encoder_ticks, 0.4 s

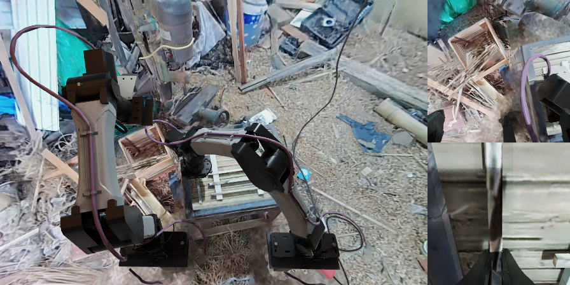R joints 55 128 90 -52 0 45, 237 110 15, 0 1 -100, 17 -98 -1, 7. L joints 12 75 91 -79 6 11, 279 270 315, 46 -1 -89, -1 -100 0, 90. Camera -152 38 869, 53 1 -85, 1 -100 -1
2675,3505,3076,1455,2044,2560,7,2186,2902,3081,1152,2116,2172,90

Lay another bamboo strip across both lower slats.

2675,3482,3133,1377,2045,2545,0,2186,2902,3081,1152,2116,2172,90
